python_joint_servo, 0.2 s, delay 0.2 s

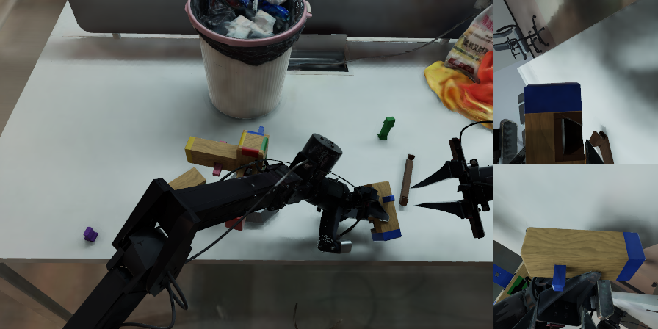R joints -21 115 93 -80 -52 37, 374 -292 131, 12 77 -62, -87 -22 -44, 28. L joints -46 147 117 -8 45 138, 362 -232 66, -12 -90 -43, 35 37 -86, 32. Camera -2 12 716, 58 2 -81, 6 -100 2
right.servo_j([-0.367, 1.999, 1.619, -1.398, -0.904, 0.652])
right.gripper.move(0.028)
left.servo_j([-0.804, 2.562, 2.034, -0.138, 0.778, 2.417])
left.gripper.move(0.032)

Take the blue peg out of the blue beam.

right.servo_j([-0.315, 1.991, 1.563, -1.294, -0.912, 0.722])
right.gripper.move(0.029)
left.gripper.move(0.018)
